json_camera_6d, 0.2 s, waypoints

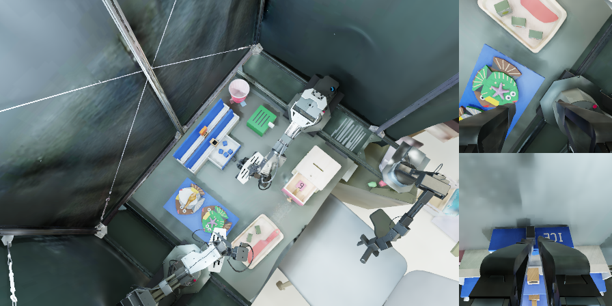R 46 51 1469, -39 -8 92, -63 75 -20, 4. L -50 365 1229, 1 23 97, -13 97 -22, 52. Camera 1511, -1 -22 -97
{"right": {"position": [0.046, 0.051, 1.469], "rotation": [0.672, 0.654, 0.347, -0.628, 0.752, -0.200], "gripper": 0.004}, "left": {"position": [-0.050, 0.365, 1.229], "rotation": [0.991, 0.128, -0.042, -0.134, 0.966, -0.222], "gripper": 0.052}}

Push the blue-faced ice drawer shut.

{"right": {"position": [0.047, 0.048, 1.506], "rotation": [0.683, 0.636, 0.357, -0.623, 0.764, -0.168], "gripper": 0.005}, "left": {"position": [-0.050, 0.364, 1.229], "rotation": [0.991, 0.128, -0.043, -0.134, 0.966, -0.221], "gripper": 0.052}}
